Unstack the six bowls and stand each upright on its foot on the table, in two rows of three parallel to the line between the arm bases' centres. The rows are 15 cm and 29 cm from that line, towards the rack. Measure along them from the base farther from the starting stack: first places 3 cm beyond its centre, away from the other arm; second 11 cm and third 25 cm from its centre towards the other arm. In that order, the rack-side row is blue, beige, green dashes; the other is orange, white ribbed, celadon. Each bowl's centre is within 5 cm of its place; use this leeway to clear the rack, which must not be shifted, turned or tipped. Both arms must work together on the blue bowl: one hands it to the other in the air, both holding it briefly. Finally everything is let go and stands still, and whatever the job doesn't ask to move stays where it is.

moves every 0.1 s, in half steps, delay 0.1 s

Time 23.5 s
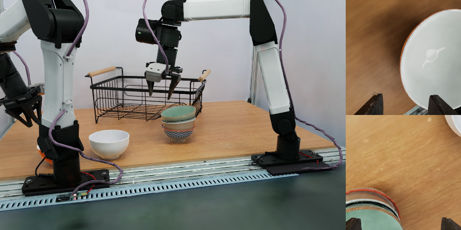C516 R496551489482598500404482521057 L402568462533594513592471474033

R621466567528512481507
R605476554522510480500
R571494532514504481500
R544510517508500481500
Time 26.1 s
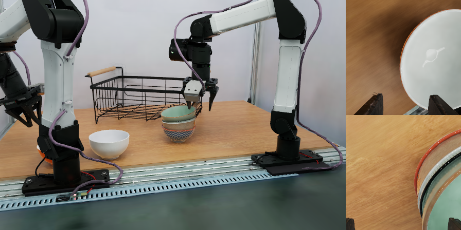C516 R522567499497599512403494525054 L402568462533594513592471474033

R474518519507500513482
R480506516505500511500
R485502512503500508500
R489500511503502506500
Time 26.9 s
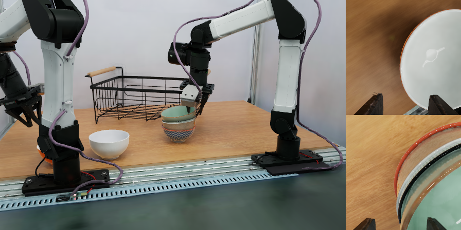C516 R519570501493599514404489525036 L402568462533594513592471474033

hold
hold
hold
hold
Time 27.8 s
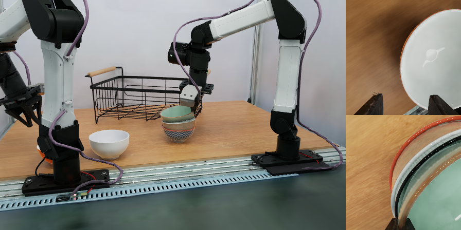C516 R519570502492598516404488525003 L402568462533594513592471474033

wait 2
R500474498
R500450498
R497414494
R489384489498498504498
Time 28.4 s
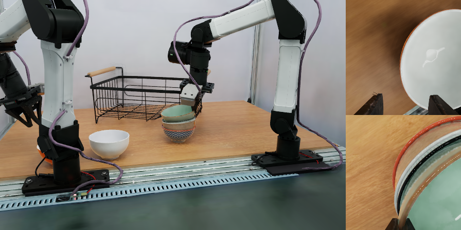C516 R519566502493599515404489525003 L402568462533594513592471474033

R472376463495494508498
R459384431491488509498
R441430391487482509498
R432468368483480510498
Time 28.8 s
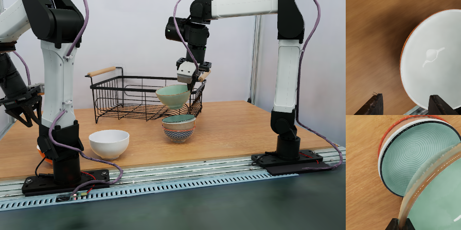C516 R513549496487598514403484519003 L402568462533594513592471474033

R433522372483482512498
R430552384482486516498
R440582419486492517498
R444598444490496517498
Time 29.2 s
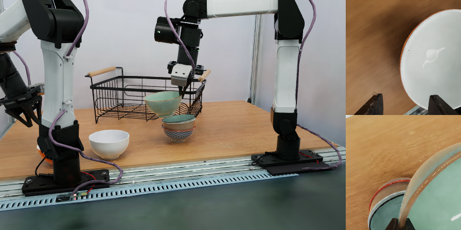C516 R507556478487599505401486509003 L402568462533594513592471474033

R447594468494500519498
R448586482498502522498
R449576486498502522498
R451572489498500522498
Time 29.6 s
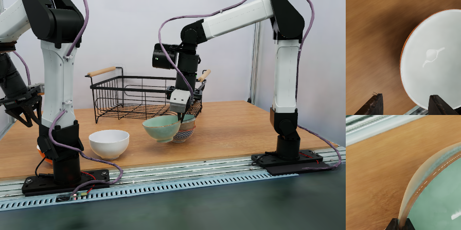C516 R507573475487599503401487510003 L402568462533594513592471474033

R455558489498500520498
R457546489498498518498
R459520490498498518498
R465510488498498514498
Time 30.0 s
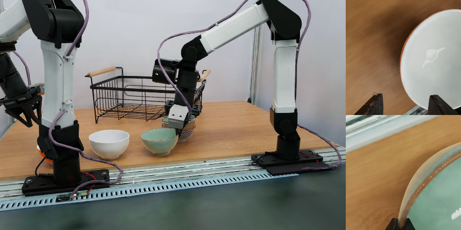C516 R504581475482598504402482510003 L402568462533594513592471474033

R477506487497498510498
R481504488497498506498
R485504486497498506498
R485504486
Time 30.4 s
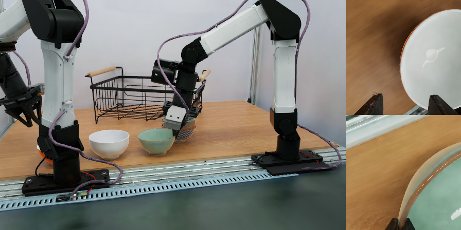C516 R503582475480598504403480510003 L402568462533594513592471474033

R487504487
R491502491
R496500496
hold
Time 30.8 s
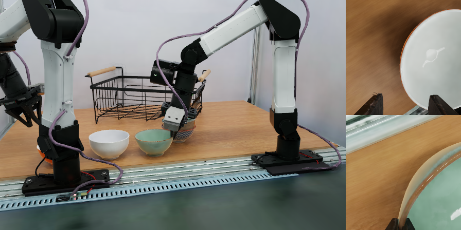C516 R501582474478598503403478510003 L402568462533594513592471474033

hold
hold
R502500500500500500525
R502498500500500500525
R508472499500500500523
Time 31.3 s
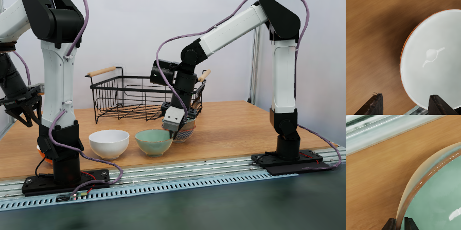C516 R501582474478597502403477510026 L402568462533594513592471474033

R516446500
R525416511500508496508
R528386523500514498507
R534372560498536496516
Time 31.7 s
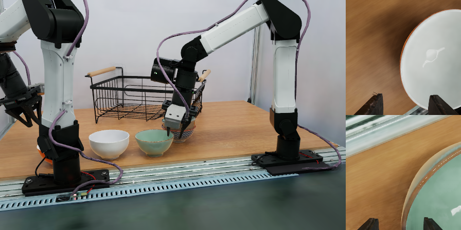C516 R502576473479598502403479511036 L402568462533594513592471474033

R552380594497554490512
R568392618494568483518
R576400619492572479512
R568418594492560479513
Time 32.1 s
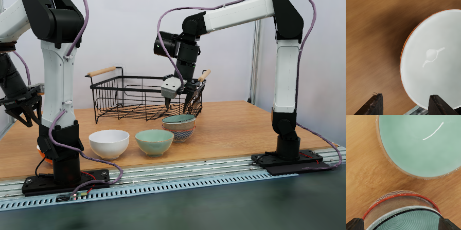C516 R505559489480598506410479539058 L402568462533594513592471474033

R562438573492550477506
R552470538492532479500
R541486514496518481500
R532490505497508488500
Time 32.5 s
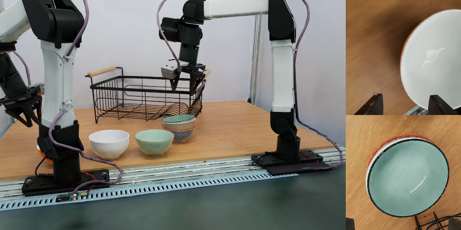C516 R510552498487599506419486556064 L402568462533594513592471474033

R521490506501506490500
R517488508503504494500
R513488509503504494500
R511490509
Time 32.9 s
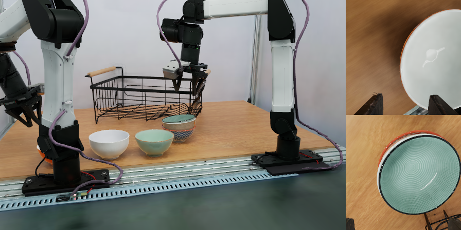C516 R512552497489599505419489557064 L402568462533594513592471474033

R509492509
R507498507
R504502504
hold
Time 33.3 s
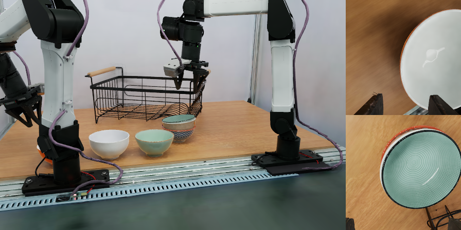C516 R513551498491599505419490558064 L402568462533594513592471474033

hold
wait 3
R510530497498500496500
R521560494497500490500
R529588493495500487500
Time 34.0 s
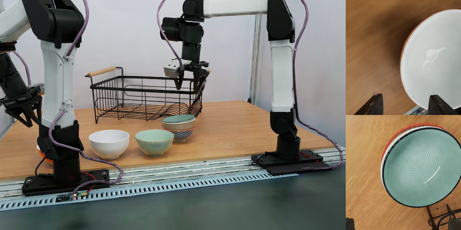C516 R514553497494600504419493558064 L402568462533594513592471474033

R527598493497500488500
R510584501
R495572506
R489556509503498506472
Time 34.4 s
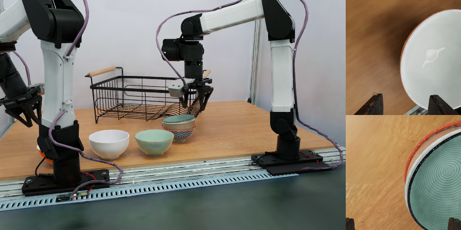C516 R518568496501600502419500559059 L402568462533594513592471474033

R489548507503498506472
R491532505502498504482
R496524502
R500518500
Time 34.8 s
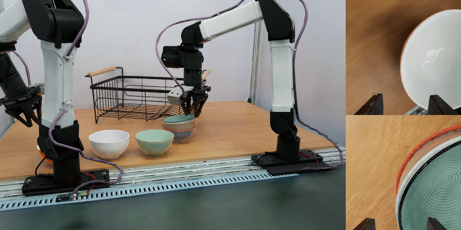C516 R516571497499600503419497559036 L402568462533594513592471474033

R504516498
R506516499
R506516497
R506512497
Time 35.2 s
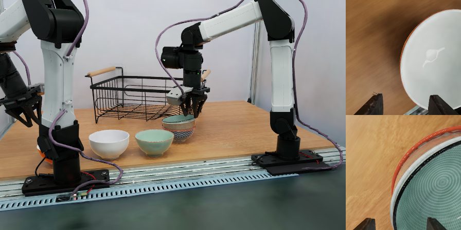C516 R517572497499600503419497559036 L402568462533594513592471474033

R502506498
hold
hold
hold
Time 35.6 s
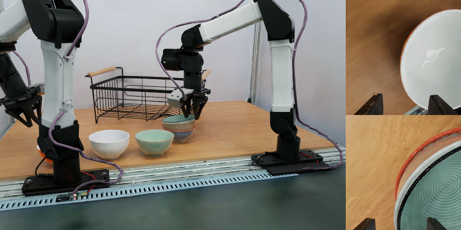C516 R517573497499600503419497558036 L402568462533594513592471474033

hold
hold
R502500500500500500464
R502500500500500500464
